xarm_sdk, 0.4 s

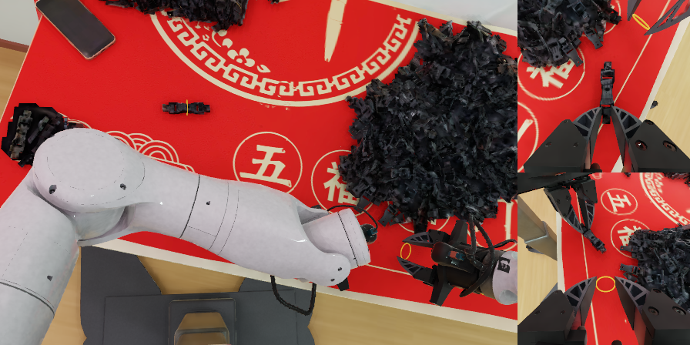R 182 -391 71, 29 43 -86, 91 -41 10, 31. L 196 -246 39, 6 -31 -95, -96 -28 3, 22. Camera 139 -4 851, 25 -13 -96, -3 -99 12
right.set_servo_cartesian([181.8, -390.6, 70.8, 173.4, -30.5, 69.1])
right.set_gripper_position(332)
left.set_servo_cartesian([195.5, -245.8, 39.1, 177.9, -18.1, -73.1])
left.set_gripper_position(230)

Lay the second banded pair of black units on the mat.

right.set_servo_cartesian([180.3, -367.2, 74.9, 172.6, -36.9, 66.4])
right.set_gripper_position(191)
left.set_servo_cartesian([211.8, -232.9, 47.4, 177.1, -21.0, -83.0])
left.set_gripper_position(93)
